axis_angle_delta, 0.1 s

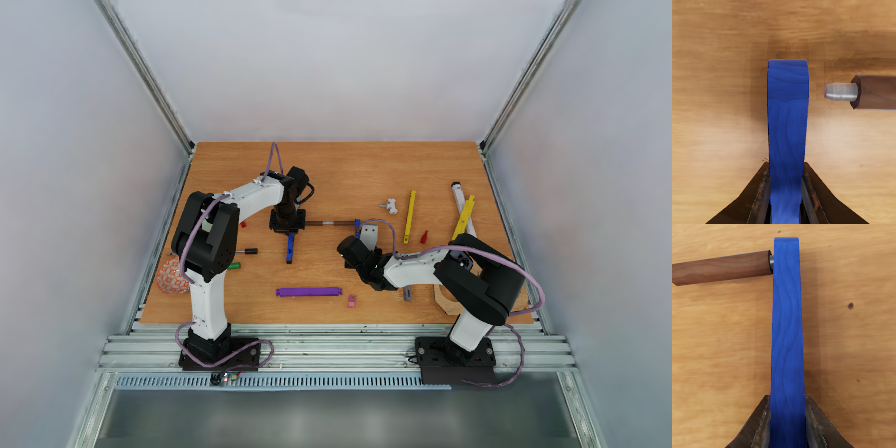R 295 -65 27, 71 9 -70, -1 -99 -14, 14. L 346 144 34, 0 0 -100, -1 -100 0, 14. Camera -107 4 858, 51 0 -86, 0 -100 0

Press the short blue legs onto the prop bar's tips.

right position: -0.1 -0.1 -0.2; rotation: -0.56 0.63 0.54 0.4; gripper: 0.0
left position: 0.2 -0.5 0.5; rotation: 0.14 0.06 0.99 0.7; gripper: 0.0
